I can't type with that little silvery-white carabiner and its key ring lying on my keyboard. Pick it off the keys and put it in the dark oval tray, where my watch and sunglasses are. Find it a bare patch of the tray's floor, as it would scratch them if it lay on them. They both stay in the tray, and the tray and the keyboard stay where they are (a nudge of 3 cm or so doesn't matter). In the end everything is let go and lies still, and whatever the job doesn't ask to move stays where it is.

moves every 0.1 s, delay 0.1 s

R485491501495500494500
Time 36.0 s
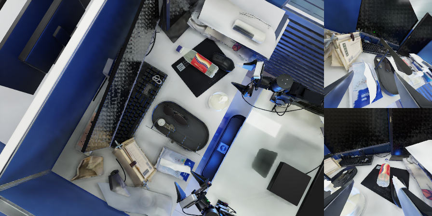C585 R578774314406513532534520592088 L520774205440512579569457559088

R469482501489500488500
R460477502490501489491
R460483503493501491491
R462494502494501489495
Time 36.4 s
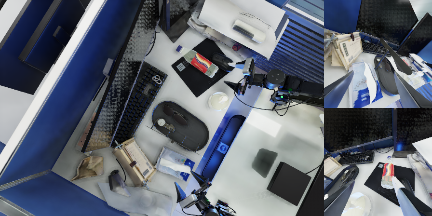C585 R566770314410534529538524589080 L520774205440512579569457559088

R477494501497501494500
R477499500498501493495
R470504500497501490495
R463505500497501489500
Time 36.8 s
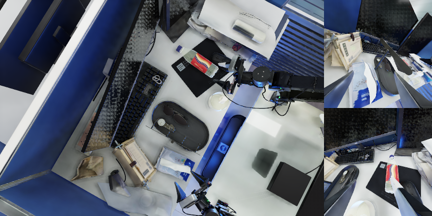C585 R556770314414543527540524588076 L520774205440512579569457559088

R475503501498501493500
R476505501499501492500
R470507500499501490500
R464509499499501489500
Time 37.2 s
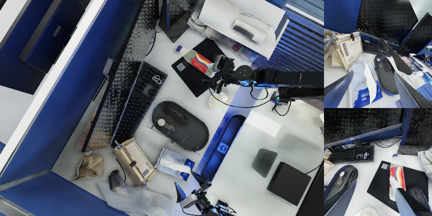C585 R544772314420554526543521588075 L520774205440512579569457559088

R476507500499501492500
R478508500500501492493
R472511500500501491493
R466513499500501490500
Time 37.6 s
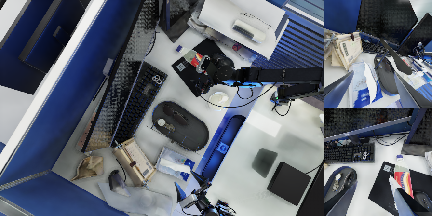C585 R533776314427563526546516587070 L520774205440512579569457559088

R477510499500501492500
R478510499500501493500
R473512500500501492500
R467516499500501490500
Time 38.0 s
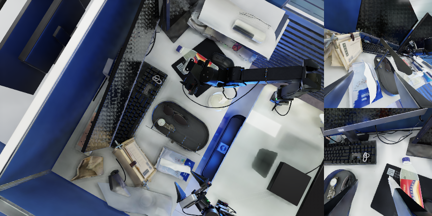C585 R520781314435571526548511587068 L520774205440512579569457559088

R479511499500501492500
R480512499501501493494
R474513500501500493494
R470517499501500492500
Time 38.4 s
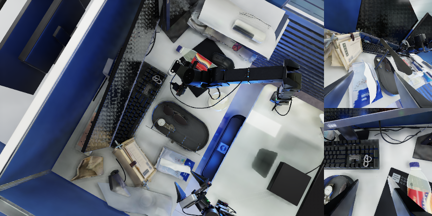C585 R511785314441577527549507587065 L520774205440512579569457559088

R481513499501500493500
R485510499501500495500
R485508499501500496500
R485509499501500496500
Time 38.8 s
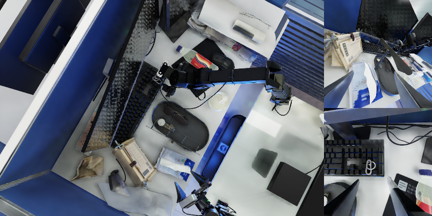C585 R502791313447580527548503587063 L520774205440512579569457559088

R489508499501500496500
R492505500501500497500
R494503500
R495503500
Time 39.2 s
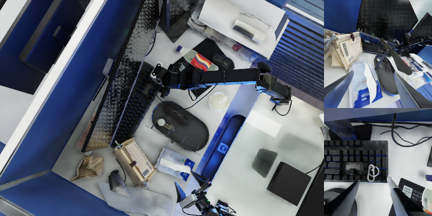C585 R498794313450582527548501588063 L520774205440512579569457559088

R494503499501500498500
R494503499
R495503499501500497500
R497501500
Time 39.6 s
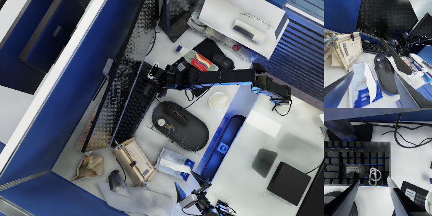C585 R495796313451583527548500588063 L520774205440512579569457559088

hold
R501498499
R501498500
R501498500
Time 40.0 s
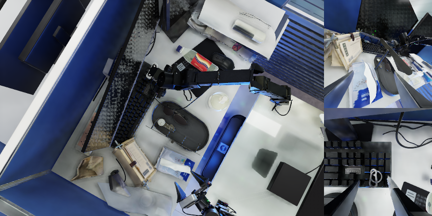C585 R494796313452584527548499588063 L520774205440512579569457559088

R501499500
hold
hold
hold
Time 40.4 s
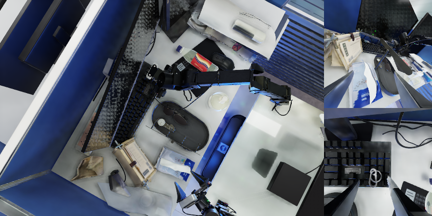C585 R494796313452584527548499588063 L520774205440512579569457559088

R495504504500502501490
R490509508500503501490
R492515507500503501494
R498517505
R499512503
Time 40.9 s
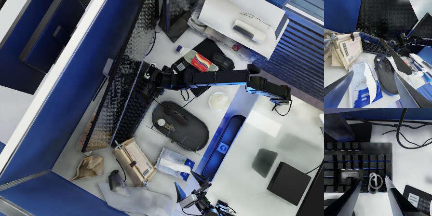C585 R492799314453583529550499587053 L520774205440512579569457559088

R499509502
R499506501500500500460
R500506501500500500460
R501506499499500499460
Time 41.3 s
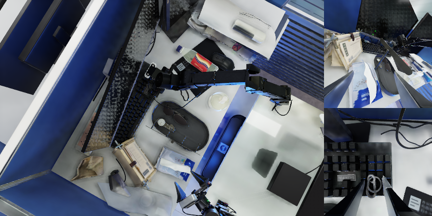C585 R492801315452582530551498586031 L520774205440512579569457559088

R501506499499499499469
R501506499498499499469
R501506498498499499469
R507498497
R512491494
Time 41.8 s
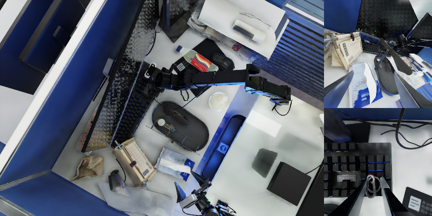C585 R492801315451582530551499586031 L520774205440512579569457559088

R524479490
R532467488
R519469491
R504481497501501503490
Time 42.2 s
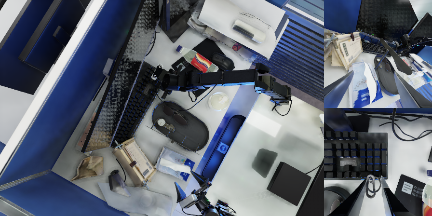C585 R501794311453584527549499587031 L520774205440512579569457559088

R500495502
R500496503
R500496502
R500496503
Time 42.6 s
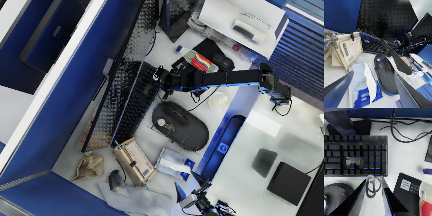C585 R501793311453584528550499587031 L520774205440512579569457559088

R500497502
R500497501
R500497500
R500498500
